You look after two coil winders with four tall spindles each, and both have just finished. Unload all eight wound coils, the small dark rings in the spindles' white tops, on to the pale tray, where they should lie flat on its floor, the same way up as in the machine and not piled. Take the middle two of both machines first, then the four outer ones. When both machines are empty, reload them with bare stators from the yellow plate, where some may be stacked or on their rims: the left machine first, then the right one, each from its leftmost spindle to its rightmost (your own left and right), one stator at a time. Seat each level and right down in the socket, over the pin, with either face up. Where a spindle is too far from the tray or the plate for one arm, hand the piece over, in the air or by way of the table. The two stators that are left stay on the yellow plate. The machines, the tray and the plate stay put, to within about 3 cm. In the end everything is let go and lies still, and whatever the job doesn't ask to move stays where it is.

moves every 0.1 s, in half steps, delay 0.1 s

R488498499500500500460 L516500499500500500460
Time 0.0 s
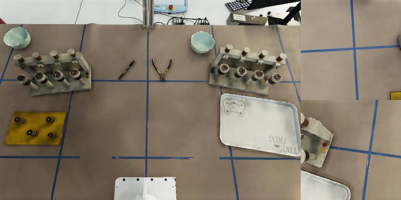C569 R691645328491599508599508514087 L296638330500600504600501494087

R475496496500500500460 L528498499500500500460
R438490493498504499460 L571494499500498500460
R406484488498508499490 L611492497
R365476482495516496465 L655488495498494499463
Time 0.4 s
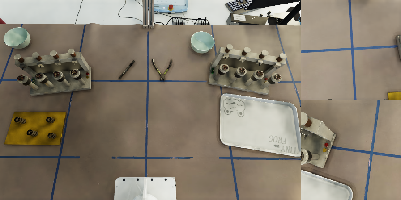C569 R688644328491599507599507513067 L299638330500600504600501494068

R333470478494522495480 L689486493497490500478
R310466475492530494492 L710484492496488499492
R297464473490534493492 L724482493496486499492
R289462473490536493500 L733482492496484499500
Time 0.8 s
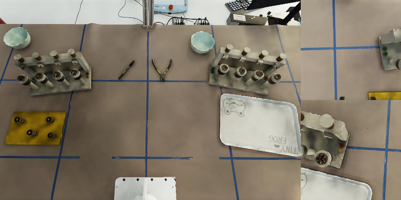C569 R670641326494600506600506505040 L319637330500600503600500498040

R287460473490538493500 L736482491496484499500
R289462473490536493500 L736482491496484499500
R295462475493534492500 L731482490497486500500
R320466476495526494500 L706484491498490499500
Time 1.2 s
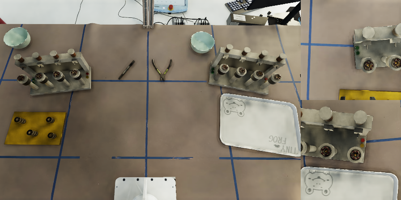C569 R644637323497600502599503489039 L347635329500600501600500505039

R345472479496518495500 L682484493498492499500
R379478483497512498500 L640488494
R407484487498506499500 L606490496
R439488491 L570494498
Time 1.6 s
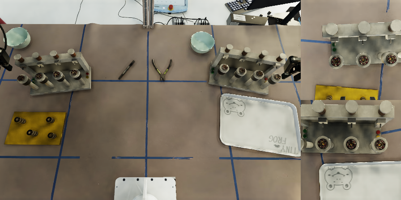C569 R625633320500600500598500480039 L369633328500600500600500508039

R464492495 L544496498
R480496497 L524496498
R488498499 L513498500
R493498500 L507498500
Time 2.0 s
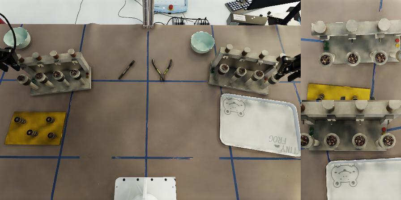C569 R620632320500600500598500479039 L375633328500600500600500509039

R496498499 L506498499
L504498501
hold
hold
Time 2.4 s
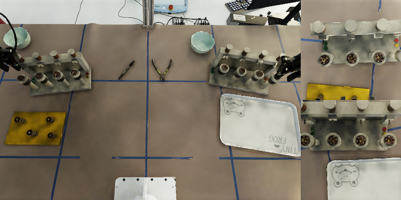C569 R619632319500600500598500479039 L376632328500600500600500509039

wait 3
R506508512 L495508506
R511516521 L493516515
R522540550 L488546526
R533562575 L485576536500498500500
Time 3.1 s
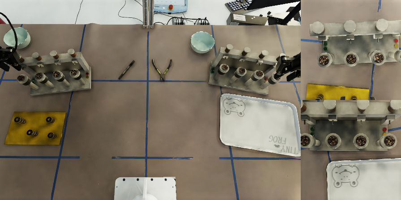C569 R619633320500600500598500479039 L376633329500600500600500509039

R542594597 L485612536500494500500
R546622608 L486640532500492500500
R540630593 L489640521500492500500
R534630574 L490632513500494500500
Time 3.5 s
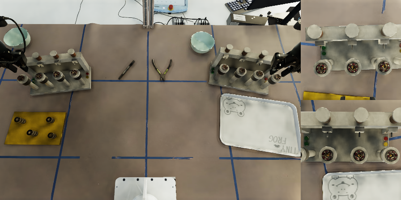C569 R624643331500600500598500479039 L375644333500600500599500510039

R522610547 L492608507
R514588528 L495584504
R508560516 L494556501
R504536508 L496536499
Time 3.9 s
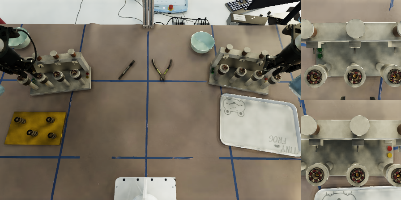C569 R627656338500600500598500479039 L374658334500600500599500512039

R502520504 L496520499
R502510501 L496512499
R502506501 L496508499
R502504501 L496506499
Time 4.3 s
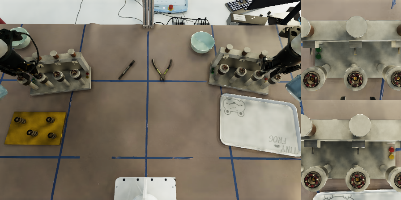C569 R627659338500600500598500479039 L374660334501600500599499512039

L496504499
hold
hold
hold
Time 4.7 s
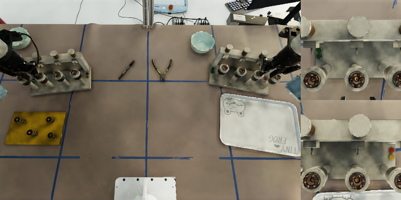C569 R627660338500600500598500479039 L374661334500600500599500512039

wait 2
R501504511 L501504511
R503510522 L499510522
R506522535 L498522536
R508530546 L498530546
R508534539 L497534540
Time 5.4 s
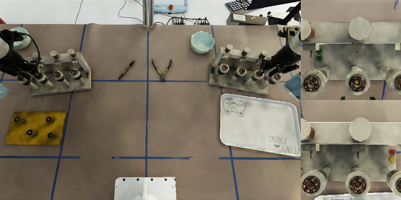C569 R627661341500600500598500479039 L373663336500600500599500513039

R505536529 L497534530
R504532518 L498530519
R503526510 L501524511
R501518506500500500460 L504516505500500500460
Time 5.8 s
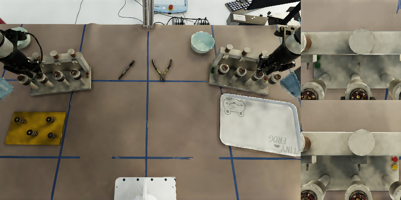C569 R628665345500600500598500479039 L373667340500600500599500513039

R500510503500500500460 L503508502500500500460
R499504502500500500460 L503504502500500500460
hold
R500500500500500500473 L503500502500502500472
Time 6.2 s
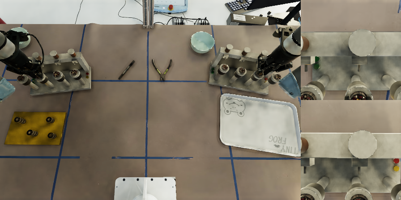C569 R628667345500600500598500479020 L373668340500600500599500513026

R501498496499500502486 L500500500499500502475
R505492494 L500500500499500502475
R506492495 L500500500500500500475
R506494495
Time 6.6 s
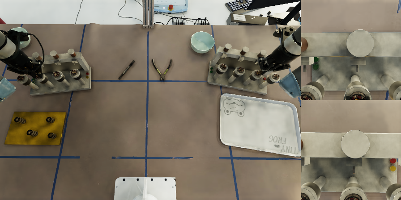C569 R629666345500600500598500479000 L373668340500600500599500512024

R505494496
R504496498
R504496498
R503498500
